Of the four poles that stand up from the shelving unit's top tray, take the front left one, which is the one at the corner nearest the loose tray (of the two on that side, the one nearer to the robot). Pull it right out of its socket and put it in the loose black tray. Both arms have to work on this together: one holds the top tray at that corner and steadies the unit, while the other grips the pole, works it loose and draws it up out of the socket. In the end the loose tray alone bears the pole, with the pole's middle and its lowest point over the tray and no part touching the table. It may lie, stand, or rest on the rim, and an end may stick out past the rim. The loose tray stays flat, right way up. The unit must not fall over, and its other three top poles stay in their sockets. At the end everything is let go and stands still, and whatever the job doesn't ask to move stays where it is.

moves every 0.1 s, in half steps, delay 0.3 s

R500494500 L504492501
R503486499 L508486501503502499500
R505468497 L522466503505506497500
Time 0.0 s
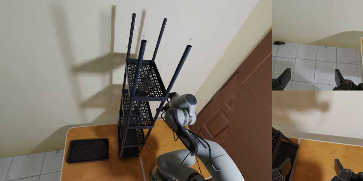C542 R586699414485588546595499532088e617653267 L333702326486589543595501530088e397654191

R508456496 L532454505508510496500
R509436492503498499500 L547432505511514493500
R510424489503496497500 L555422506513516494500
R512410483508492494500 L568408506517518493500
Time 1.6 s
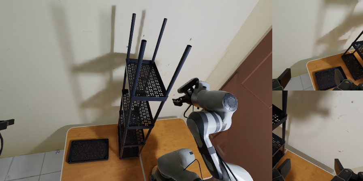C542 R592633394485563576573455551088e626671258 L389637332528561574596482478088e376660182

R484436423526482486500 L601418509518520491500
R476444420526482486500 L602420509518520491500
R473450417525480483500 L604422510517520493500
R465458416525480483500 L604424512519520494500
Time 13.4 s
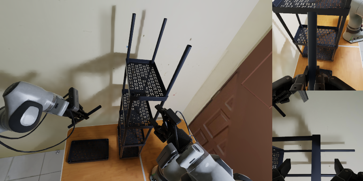C542 R533603333441501580500400501088e660683276 L458670360557578524529508405016e370628236

R499494496e509490518 L494624513490504528490
R499494496e510488520 L496624511491504527490
R498496493 L496624511493506527490
R500496494 L498626512492506529490
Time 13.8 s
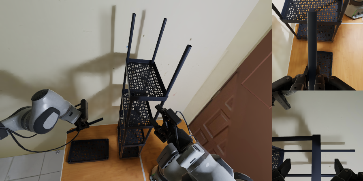C542 R534603333441500581500400501088e661683277 L457698362539591515523506403016e376627246

R501494496 L499624510490504528490
R499494496 L501624511491504527490
R499494496e506490515 L501624511494504525490
R499494496e507490517 L503624509495502521490
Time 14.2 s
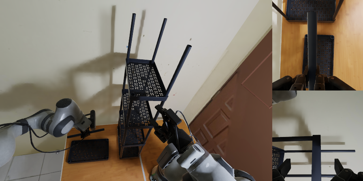C542 R533603333441501581500400501088e662682280 L456726363519598507517503402016e383629259

R497496495 L506622508495502515490
R500494494 L504608508497502509490
R501494496 L504596506499502508490
R499494496 L506572502
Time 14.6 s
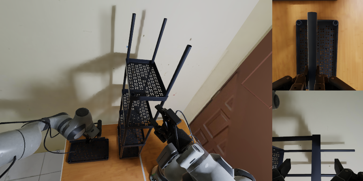C542 R533603333441501581500400501088e663681281 L456753364503600501514500401016e391634275

R499494496e506490515 L506558502
R499494496e507490517 L499536504
R497496495 L497524503
R499496496 L500508500
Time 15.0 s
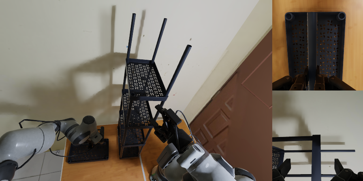C542 R534603333441501581500400501088e663680282 L457771365500600500513500401016e396639285

R501494496
R499494496
R499494496
R499494496
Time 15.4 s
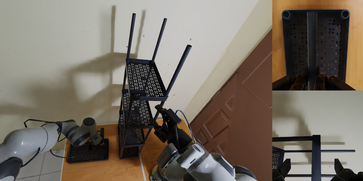C542 R533603333441501581500400501088e664680283 L457774365500600500513500401016e397641287

R499494496
R499494496
R499496497
hold
hold
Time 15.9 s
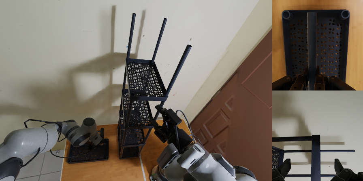C542 R533603333441501580500400501088e664679283 L457774365500600500513501401016e397641287

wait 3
L500530500
L500554500
L501566503
L503536505
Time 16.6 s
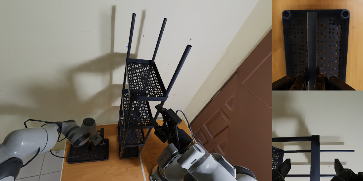C542 R533602333441501580500400501088e664679283 L457775365499600500513500401016e398642288

L501520504
L501522503
L500532500
L503528503
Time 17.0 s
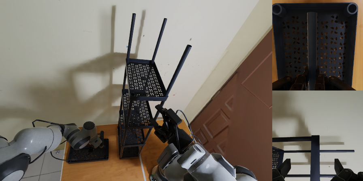C542 R533602333441501580500400501088e664679283 L457784365500600501513501401016e400645292

L501518503
L501514503
L501516503
L501516503
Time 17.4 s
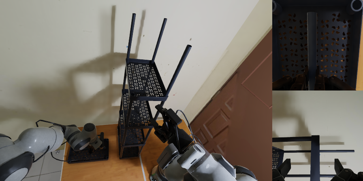C542 R533602333441501580500400501088e664679283 L457790365500600500513500401016e401647294

L501516503
L501512503
L501506503
L501504503
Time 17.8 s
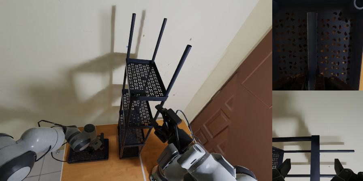C542 R533602333441501580500400501088e664679283 L457793365500600500513500401016e402648295

L501504503
L501504503
L499504502
L499504502
L499504502
L499504502
L499504502
L500504500
L500504500
L500504500
L500504500
L500502500500500500529
L500502500500500500529
L500498500500500500528
L501496498498500499519
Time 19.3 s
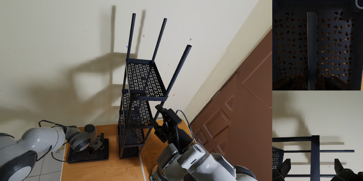C542 R533602333441501580500400501088e664679283 L457793365500600501513501401016e402649296

L501468496498500499540
L501442496498500499540
L499406496499500502540
L498394493497500501536
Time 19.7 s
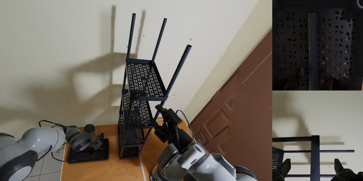C542 R533602333441501580500400501088e664679283 L457792366500600501514501401045e401647294

L500390494498500499527
L499394496498500499518
L499440496498500499509
L500484494
